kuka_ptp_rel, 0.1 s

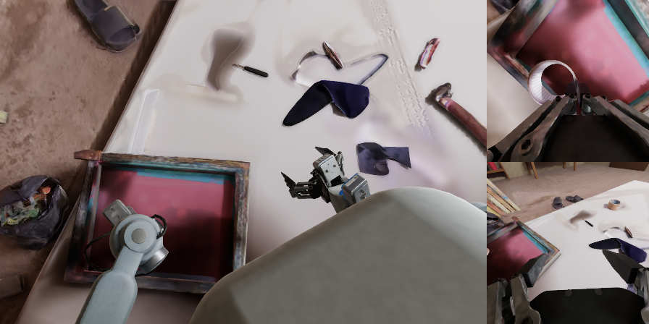R joints -115 70 29 123 12 -13 4, 296 -222 221, 81 10 -58, 14 -99 2, 101. L joints 57 -52 15 -105 -101 26 -74, 332 178 101, 20 6 -98, 26 -97 -1, 3. Camera 98 35 1180, 26 -14 -96, -48 -88 0

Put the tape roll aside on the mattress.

L: PTP_REL {A1 0.66, A2 2.92, A3 0.91, A4 -1.27, A5 -0.35, A6 -1.43, A7 1.58}
L: GRIP(0.0)
